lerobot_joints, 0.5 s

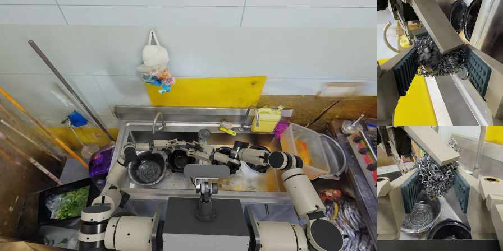R joints 29 102 122 52 -79 -33 20, 495 105 162, 41 88 -26, 91 -42 0, 32. L joints -152 -83 120 -104 -62 64 124, 497 114 163, 25 -91 -34, -9 33 -94, 44. Camera -103 46 1269, 56 3 -83, 4 -100 -1
{"right_j1.pos": 28.6, "right_j2.pos": 101.6, "right_j3.pos": 122.0, "right_j4.pos": 51.5, "right_j5.pos": -79.2, "right_j6.pos": -33.3, "right_j7.pos": 20.4, "right_grip.pos": 42, "left_j1.pos": -152.5, "left_j2.pos": -82.9, "left_j3.pos": 119.8, "left_j4.pos": -104.2, "left_j5.pos": -62.2, "left_j6.pos": 64.3, "left_j7.pos": 123.8, "left_grip.pos": 59}

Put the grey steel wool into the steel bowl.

{"right_j1.pos": 28.9, "right_j2.pos": 101.6, "right_j3.pos": 121.9, "right_j4.pos": 51.7, "right_j5.pos": -78.9, "right_j6.pos": -33.1, "right_j7.pos": 19.9, "right_grip.pos": 100, "left_j1.pos": -152.5, "left_j2.pos": -82.9, "left_j3.pos": 119.8, "left_j4.pos": -104.2, "left_j5.pos": -62.2, "left_j6.pos": 64.3, "left_j7.pos": 123.9, "left_grip.pos": 0}
